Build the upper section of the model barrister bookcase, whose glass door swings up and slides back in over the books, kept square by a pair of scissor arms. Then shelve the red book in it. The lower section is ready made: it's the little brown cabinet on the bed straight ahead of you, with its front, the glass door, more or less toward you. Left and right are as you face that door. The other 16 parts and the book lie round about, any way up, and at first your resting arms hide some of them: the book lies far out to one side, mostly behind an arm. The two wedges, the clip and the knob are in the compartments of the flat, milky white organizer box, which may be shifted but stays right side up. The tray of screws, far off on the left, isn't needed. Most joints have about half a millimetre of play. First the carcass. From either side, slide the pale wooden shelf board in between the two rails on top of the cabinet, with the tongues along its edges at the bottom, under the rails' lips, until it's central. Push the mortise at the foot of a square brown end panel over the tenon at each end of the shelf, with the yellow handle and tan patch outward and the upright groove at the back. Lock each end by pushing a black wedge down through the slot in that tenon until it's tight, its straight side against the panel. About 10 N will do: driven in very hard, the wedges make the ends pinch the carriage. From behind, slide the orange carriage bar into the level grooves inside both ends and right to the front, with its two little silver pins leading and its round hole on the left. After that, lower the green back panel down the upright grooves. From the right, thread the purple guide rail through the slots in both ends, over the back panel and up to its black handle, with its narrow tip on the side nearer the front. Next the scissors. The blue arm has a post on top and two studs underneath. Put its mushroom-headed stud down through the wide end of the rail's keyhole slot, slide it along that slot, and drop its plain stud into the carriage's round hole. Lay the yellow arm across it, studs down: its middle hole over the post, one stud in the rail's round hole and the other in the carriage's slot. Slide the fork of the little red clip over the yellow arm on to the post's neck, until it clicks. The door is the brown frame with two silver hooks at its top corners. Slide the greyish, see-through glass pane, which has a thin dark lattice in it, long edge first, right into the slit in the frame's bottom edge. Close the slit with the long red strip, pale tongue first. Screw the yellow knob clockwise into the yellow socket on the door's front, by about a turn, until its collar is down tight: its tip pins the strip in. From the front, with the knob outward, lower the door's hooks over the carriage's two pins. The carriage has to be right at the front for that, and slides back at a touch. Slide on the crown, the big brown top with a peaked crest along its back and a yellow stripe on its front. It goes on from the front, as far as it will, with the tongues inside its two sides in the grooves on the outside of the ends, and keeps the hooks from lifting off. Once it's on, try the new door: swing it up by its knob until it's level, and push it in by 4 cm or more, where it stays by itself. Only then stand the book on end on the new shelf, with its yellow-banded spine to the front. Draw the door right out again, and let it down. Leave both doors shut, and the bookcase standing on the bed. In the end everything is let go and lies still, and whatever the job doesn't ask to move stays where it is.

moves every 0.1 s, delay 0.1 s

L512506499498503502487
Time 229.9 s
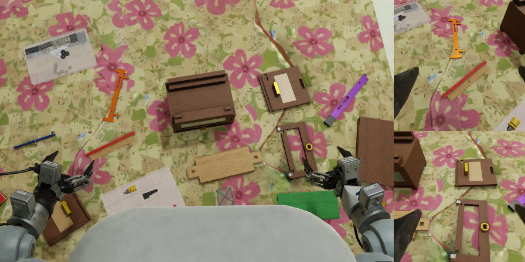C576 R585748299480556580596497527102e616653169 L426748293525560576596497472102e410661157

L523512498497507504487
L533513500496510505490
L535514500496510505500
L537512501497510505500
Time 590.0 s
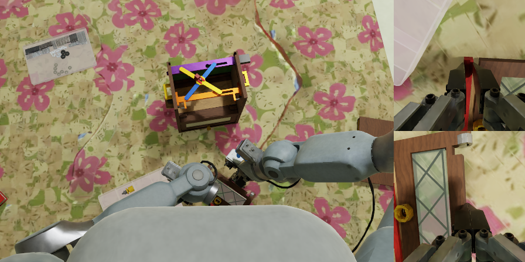C576 R529802286465594501556520580000e610661281 L503802279502600504554496584009e426703231

hold
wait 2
L500500499500501500514
hold
hold
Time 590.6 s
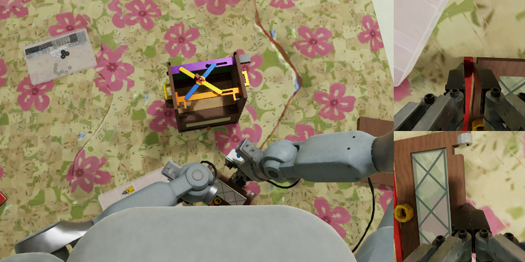C576 R529802286465594501556520580000e610661281 L503802279502600504555495584014e426703231

L500500500500500500493
L500500500500500500490
L500500500500500500493
hold
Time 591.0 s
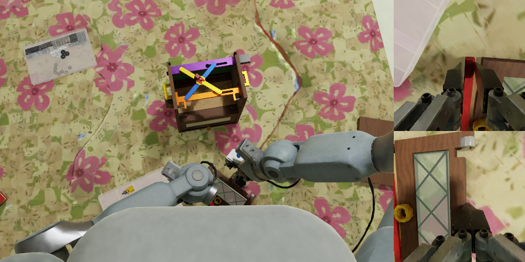C576 R529802286465594501556520580000e610661281 L503802279502600504555496583013e426703231

hold
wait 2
L500496500
L500493500
L500490500
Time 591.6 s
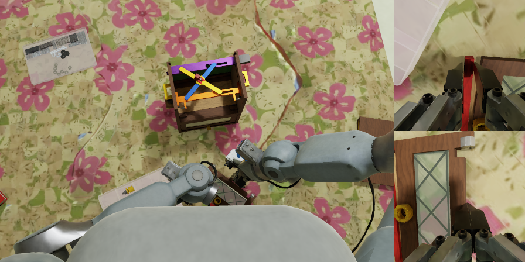C576 R529802286465594501556520580000e610661281 L503801279502600504555496583012e426703231

L500488501
L506492493
L512497484
L519501472
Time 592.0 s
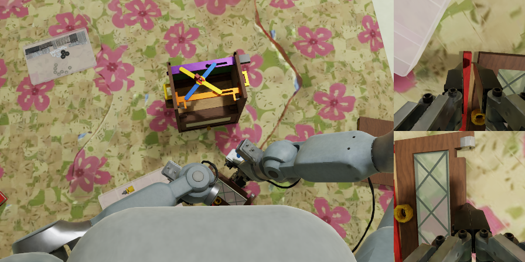C576 R529802286465594501556520580000e610661281 L504798278502600505555495584012e425703230

L521502469
L516501476
L512504482
L511506486e512504485
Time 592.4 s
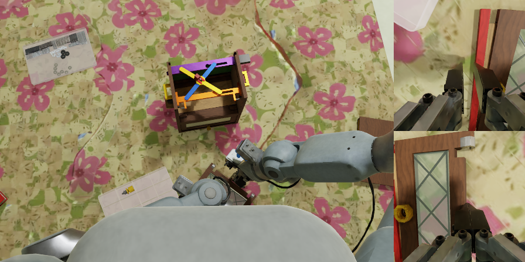C576 R529802286465594501556520580000e610661281 L511798269502600504555495583012e429704227

L509505489e510503486
L506507491
L504508497
L505508497
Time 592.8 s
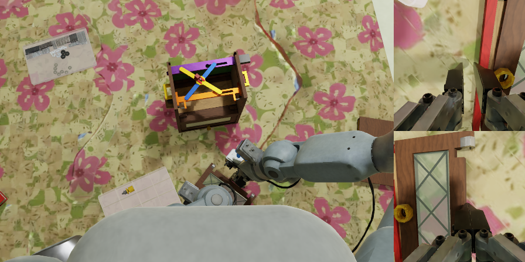C576 R529802286465594501556520580000e610661281 L514800266502600504555495583012e433705223

L504504499
L503502501
L503501503
L503500504e505501497
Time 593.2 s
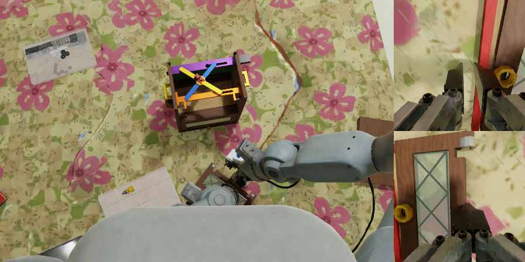C576 R529802286465594501556520580000e610661281 L516802265502600504555495583012e435705223

L502500504e505501497
L502500502
L502501502
L503500503
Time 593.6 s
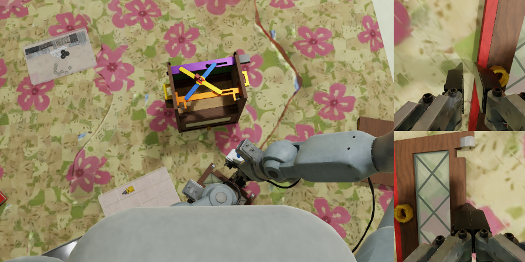C576 R529802286465594501556520580000e610661281 L517802267502600504555495583012e436706223

L502500503
L502499503
L502499503
L502499503
L502499503
L502499503
L502499503
L501499503
L501499503
L501499502
L501499502
L501499502
L501500502
L501500502
hold
L500500502
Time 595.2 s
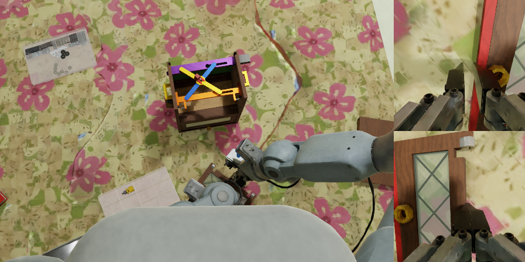C576 R529802287465594501556520580000e610661281 L517802267502600503555496583011e437706224

L500500502
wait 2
R501500501 L498500499
R503500504 L496500496
R507490504 L495487493
R511479504 L495476490
R513471508500498504527 L494473488498506499500
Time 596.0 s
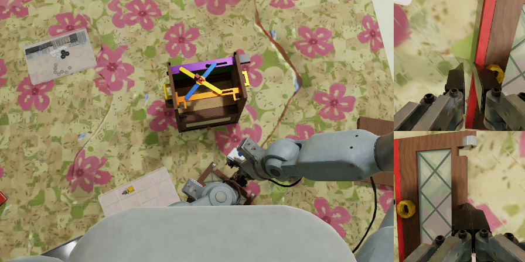C576 R531799287465594500556521580000e612659281 L516798268503600505555494584011e435705223

R512467510501495508527 L490476488498511499500
R515466514501493509521 L484481491498514499506e474493504
R512465514501492511506 L482485493498517498506
R509475515501494508500e515485489 L483491493498512499500
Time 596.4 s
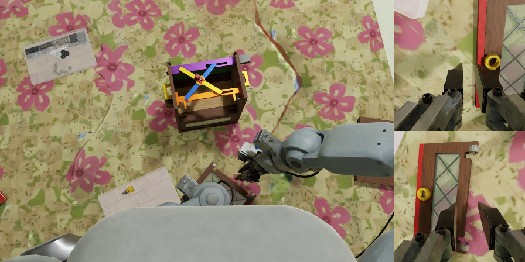C576 R534786288454588495545528584026e620649278 L513789267506600504567493574014e427703225

R510476514501494508500e513488488 L482493495498512499500
R508470516501493511500 L480493495498515499500
R511477518502496508500 L479496497499511500500
R510477519502495508500 L481496496498512499500e475487514
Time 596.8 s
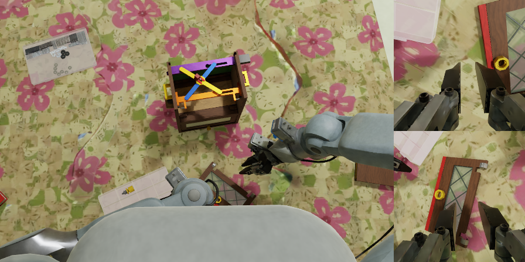C576 R536775292442581489532535588026e625643275 L507785267510599503579491560016e417699228

R509471516502493511500 L478496495498516499500e470483517
R510477519503495508500 L477497499500512500500
R510477518502495508500 L480497496499512499500
R507470517502493511500 L477498495498515499500
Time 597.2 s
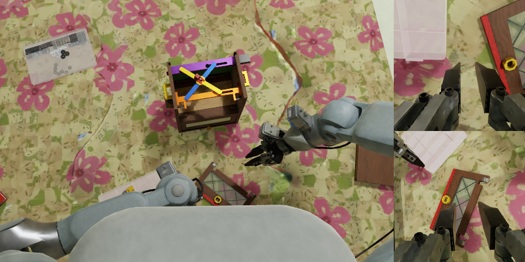C576 R537764295432571483518538591026e627639274 L501783267513599501589488545016e407694232

R509478519503496507500e504499493 L478499497499511500500
R508477518503496508500e504501494 L478499497499511500500
R505470515502494512500 L476499496499515499500e476479509
R507478516502496508500 L477500498500512500500e479481508
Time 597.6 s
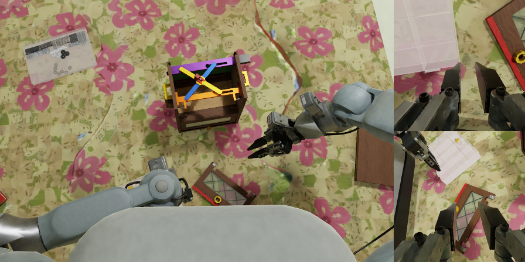C576 R538752299423560477502539592026e628639273 L494781267517599499595484527016e399688235

R506477517502497508500 L477500497500512500500
R502469516502495512500 L476500496499515498500
R503477517503496509500 L475502498499511500500
R501477517503496509500 L476501499500511500500
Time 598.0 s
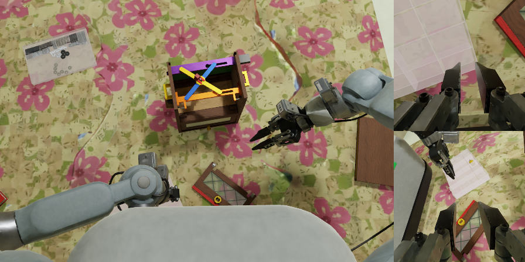C576 R539742303417548471490537592026e627639274 L487780268520598497598480509016e391680237

R499470515502494512500 L476501498500515499500
R500477514503496509500 L475502499500511501500
R490483509503497510500e494511504 L476503499501512499500
R479480503502495514500 L471503498501516498500
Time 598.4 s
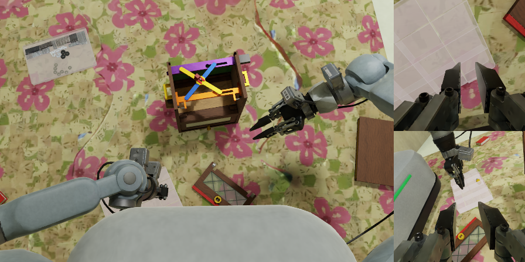C576 R537731306413535466477533592026e625641276 L480779269523597495597477490016e385673239

R485488503502496509500 L463504500501517499500
R498499504 L465504502501518499500e483469511
R504502504 L464506501502518499500e484468513
R503501503 L463506503502518499500
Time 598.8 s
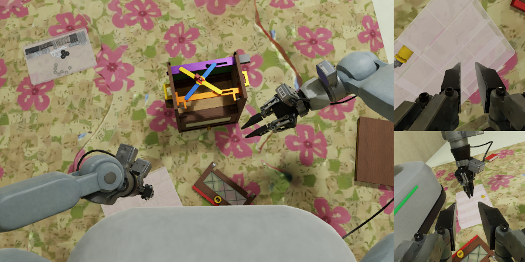C576 R532727306411526462470529591026e622644278 L470779270527596492589472464016e378663240

R503501503 L464507500502517498500
R502501503 L465507503503517498500
R501500502e499495504 L464510501502517498500e493477509
Re498494505 L465510502502516498500e495479511
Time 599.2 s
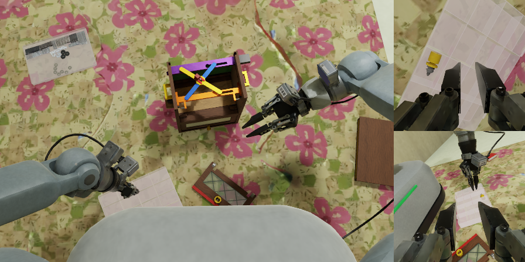C576 R533727307411526463470529591026e623644278 L458780271531595490574470440016e374654242

L473508501501509501500
R499501502 L477510499501507501500
R498500502 L481510499502510498500
R498500502 L478511499502509499500
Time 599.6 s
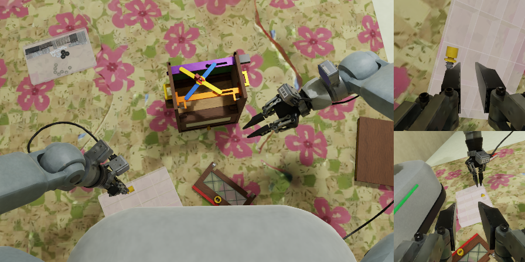C576 R533727306411527462470529591026e622643279 L450782273532594487561469427016e373649245

R499500502 L482509499501505501500
R499500502 L488510497501504500500e501496508
R499500502 L491511497501505499500e502497509
R499500502 L489511496501505501500
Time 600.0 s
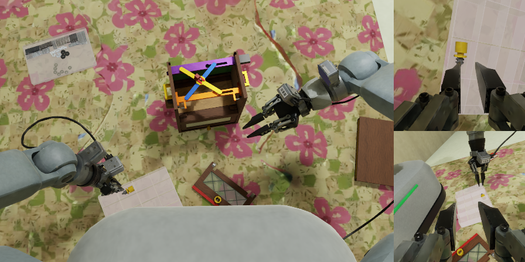C576 R533727306411527462470529591026e622643279 L446785273533593487553470420016e373648247

R499500502 L491510497501504501500
R499500502e498495505 L493510496501504500500
R499500502e498495505 L492510497501504499500
L492510497500504500500
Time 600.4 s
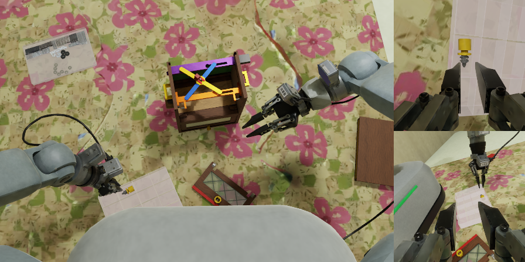C576 R533727307411526462470529591026e622642280 L444787273534593486546471416016e374648249

L492507497
L495504497
L495503496
L495503496
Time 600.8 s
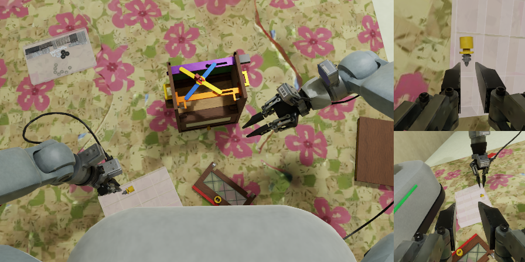C576 R533727307411527462470529591026e622642280 L443789273533593485543471415016e374649250

L495503496
L495503496
L495503496
L496503497
L497502497
L498501498
L498501499
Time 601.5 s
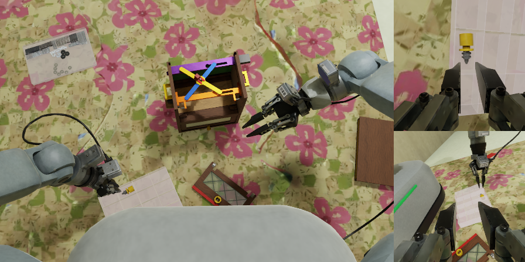C576 R533727307411527463470529591026e622642280 L443789273533593485543471415016e374649250

L498501499
L498501499
L498501499
L498501499
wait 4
L503508499
L505515498
L507513497
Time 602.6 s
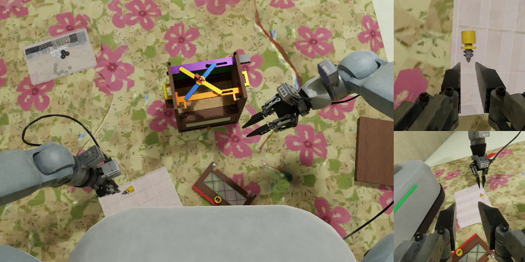C576 R533727307411527463470529591026e622642280 L442791272533593486544472415016e375650250

L505511498
L504510499
L504509498
L503508499
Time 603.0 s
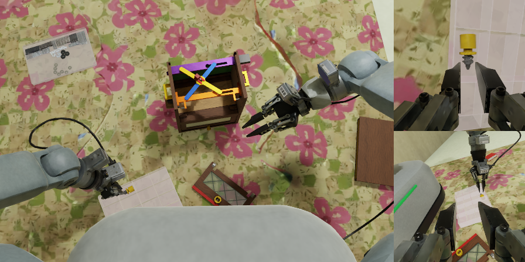C576 R533727307411527463470529591026e622642280 L444796272533593486544471415016e377653252

L504506499
L504506500
L504506499
L504506499
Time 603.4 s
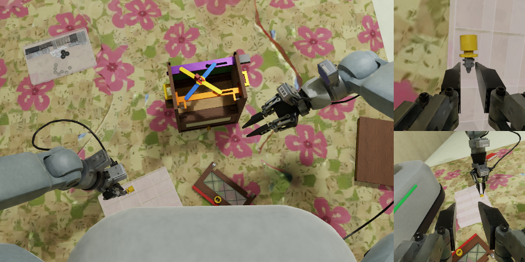C576 R533727307411527463470529591026e622642280 L445798271533593485544471415016e378655252

L503504499
L502502501
hold
hold
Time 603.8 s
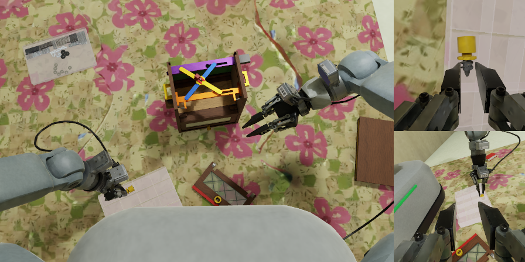C576 R533727307411527463470529591026e622642280 L446799271533593485544471415016e379656253

L501500501501500500484
L501500501501500500484
L501500500500500500488
L501500500500500500488
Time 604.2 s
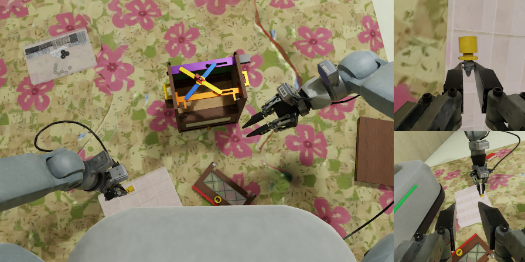C576 R533727307411527463470529591026e621642280 L446800271533593486544472415013e378656252

L501500500500500500488
R492503496 L501489500
R484505493 L501479500
R474507485 L503471503501500498490
R469510482 L506469504502501498490
R478507484 L505478503
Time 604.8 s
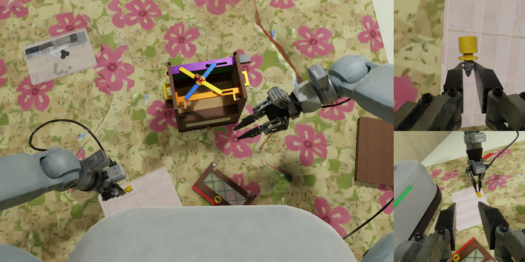C576 R526730305411528464471528592026e620642281 L445792270533593486544472415013e375651250

R479506486 L512475504503501497490
R476509486 L515469505505501496490
R472508482 L516466505505500497490
R484504487 L522467506505501496490
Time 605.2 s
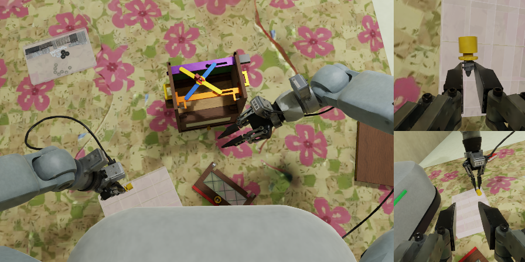C576 R516733300411527464471528592026e618645282 L448782271535593490543474414013e372645246

R495501494e501505497 L525467506505501496490
R500501498e502504496 L525467507505501496490
L517478504503501497490
R502500498 L517480505503501498490
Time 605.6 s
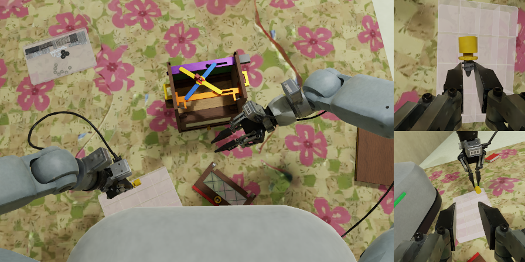C576 R513733298411527463470528591026e618646282 L456771273539592495541478412013e370641243

R502500498 L521476507504500498490
R501500498 L528469508506501496490
L518480505504501497490
L518481505503501497490
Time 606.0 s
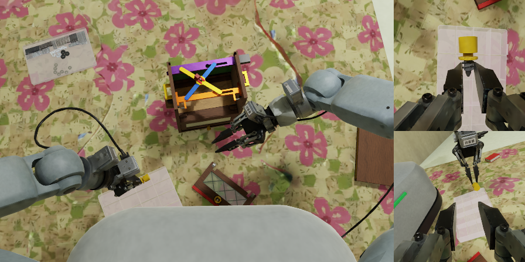C576 R514734298411527463470528591026e618646282 L463763275542591500540481410013e369639242

L523477508504500497490
L529471508505501496490
L519481504503501498490
L520482505504501498490
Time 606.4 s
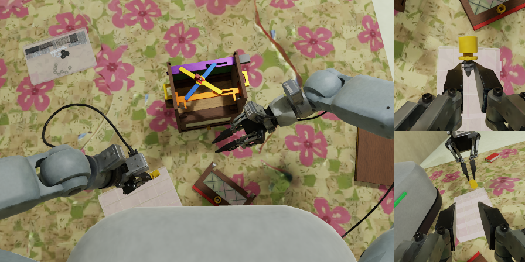C576 R514734298411527463470528591026e618646282 L471755277544590504540484409013e369639242

L527479508505501497490
L534474508505501496490
L521483505503501497490
L522484505503501497490
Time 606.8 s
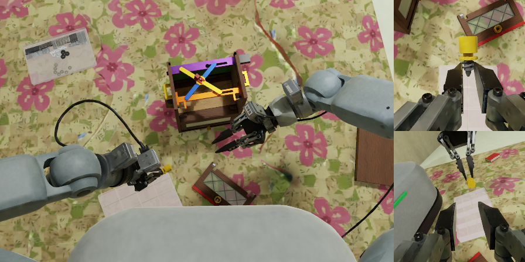C576 R514734298411527463470528591026e618646282 L479749280547588509539488409013e370641245

L527482508504500498490
L533479508505501497490e508506519
L523485505503502497490e506500516
L517491505
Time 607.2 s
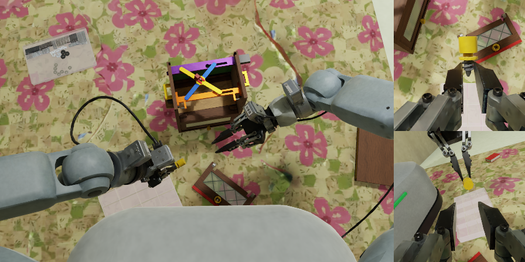C576 R514734298411527463470528591026e618646282 L489743283549586513539492408013e372643249

L517494506
L517494507
L514495507
L511496506e508497518
